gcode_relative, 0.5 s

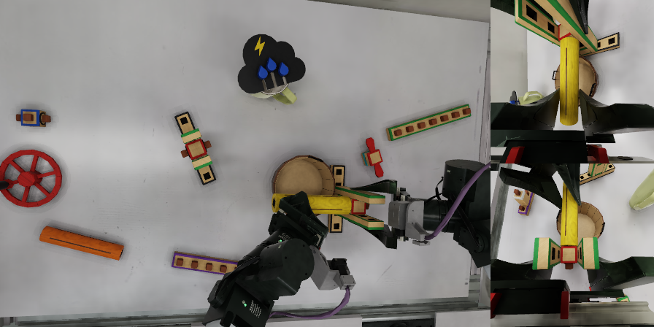R 338 -128 104, -2 87 -50, 100 1 -1, 63. L 335 -13 102, 37 -77 -52, -81 2 -59, 38. Camera 449 208 702, -5 -17 -98, 4 -99 16

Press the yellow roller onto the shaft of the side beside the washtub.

T1 G91 G1 X0.0 Y0.0 Z0.0 A0.0 B0.0 C0.0 S51.4
T2 G91 G1 X1.0 Y0.1 Z0.3 A0.0 B12.5 C-0.7 S25.6
